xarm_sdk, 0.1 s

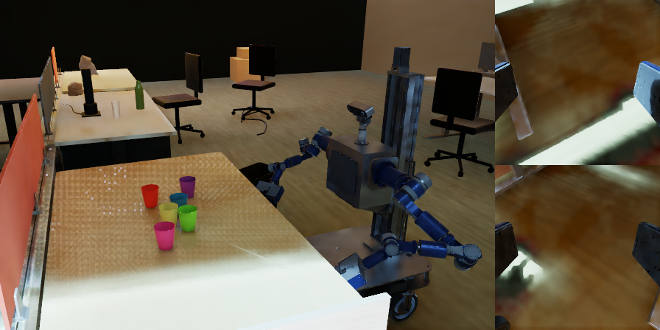R 431 -352 -206, 68 46 -57, 56 -83 0, 86. L 488 419 -186, 67 -38 -64, -50 -87 0, 86. Base. Camera 1308 1657 854, -35 -87 -34, -93 38 0
right.set_servo_cartesian([430.7, -352.2, -206.4, -179.8, -55.5, 33.6])
right.set_gripper_position(850)
left.set_servo_cartesian([487.8, 419.1, -186.1, -179.6, -50.2, -30.2])
left.set_gripper_position(850)
base.move(0.0, 0.0, 0.0)

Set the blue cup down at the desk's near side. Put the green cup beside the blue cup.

right.set_servo_cartesian([421.7, -343.4, -190.5, -180.0, -54.2, 37.8])
left.set_servo_cartesian([479.3, 418.5, -171.4, -179.7, -49.1, -32.9])
